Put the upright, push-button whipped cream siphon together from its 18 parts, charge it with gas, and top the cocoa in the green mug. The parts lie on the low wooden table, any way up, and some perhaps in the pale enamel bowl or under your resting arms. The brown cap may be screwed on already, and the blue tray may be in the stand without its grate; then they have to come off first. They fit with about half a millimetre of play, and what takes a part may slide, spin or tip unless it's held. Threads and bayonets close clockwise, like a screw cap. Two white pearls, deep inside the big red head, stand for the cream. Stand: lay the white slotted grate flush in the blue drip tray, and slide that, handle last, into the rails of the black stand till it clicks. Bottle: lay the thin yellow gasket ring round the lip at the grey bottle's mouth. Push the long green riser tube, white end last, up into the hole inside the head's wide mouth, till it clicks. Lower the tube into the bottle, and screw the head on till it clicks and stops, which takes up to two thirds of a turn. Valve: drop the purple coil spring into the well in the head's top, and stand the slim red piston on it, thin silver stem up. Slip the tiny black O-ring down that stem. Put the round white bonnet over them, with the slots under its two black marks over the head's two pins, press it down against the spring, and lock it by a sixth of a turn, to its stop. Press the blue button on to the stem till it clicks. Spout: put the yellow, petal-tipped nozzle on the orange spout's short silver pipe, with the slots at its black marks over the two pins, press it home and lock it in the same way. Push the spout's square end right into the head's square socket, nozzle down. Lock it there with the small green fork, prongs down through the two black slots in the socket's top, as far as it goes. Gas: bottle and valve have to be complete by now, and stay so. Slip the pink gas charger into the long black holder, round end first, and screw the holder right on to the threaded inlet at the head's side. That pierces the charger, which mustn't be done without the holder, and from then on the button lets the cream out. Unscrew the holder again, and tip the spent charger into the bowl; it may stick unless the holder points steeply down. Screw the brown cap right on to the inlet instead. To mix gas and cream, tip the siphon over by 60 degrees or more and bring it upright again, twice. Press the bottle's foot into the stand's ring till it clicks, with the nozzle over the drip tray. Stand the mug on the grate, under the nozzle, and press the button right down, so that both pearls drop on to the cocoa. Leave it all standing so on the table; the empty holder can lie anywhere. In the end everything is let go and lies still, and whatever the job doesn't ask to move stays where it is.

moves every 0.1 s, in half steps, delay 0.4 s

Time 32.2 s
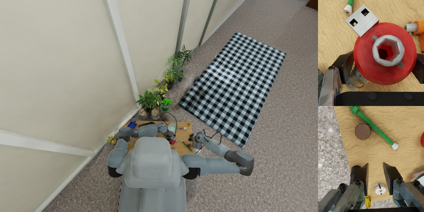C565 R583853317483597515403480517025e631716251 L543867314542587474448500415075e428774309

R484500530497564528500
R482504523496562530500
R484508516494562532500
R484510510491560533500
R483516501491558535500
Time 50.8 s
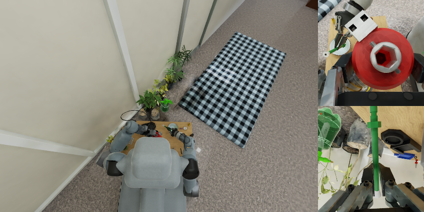C565 R522834344440555558446526420009e559784211 L502795313572568489489496401070e396783259

L501502536492488491490
L504504539492490491490
L505508542493488489490e491494510
L508510545492488487490e484492511
L505520544492490491490
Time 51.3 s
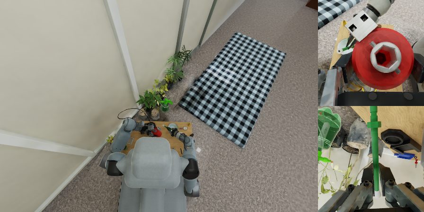C565 R522834344440555558446526420009e560784210 L501794322578562493500489401070e400786257

L510522545492490491490
L515518545491490489490e501500515
L523532558490488486490e506500521
L526552569488486486490
L529548558488488486490
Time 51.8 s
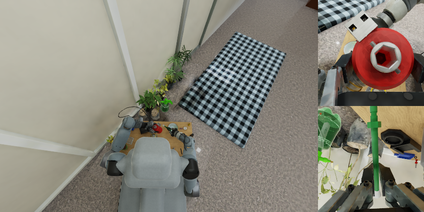C565 R522834344440555558446526420009e560784210 L503798333584554497508482402070e402787259

L525538546491490489490
L513516525496496494490e503500516
L505502510e489494513
L499496504
L502496501
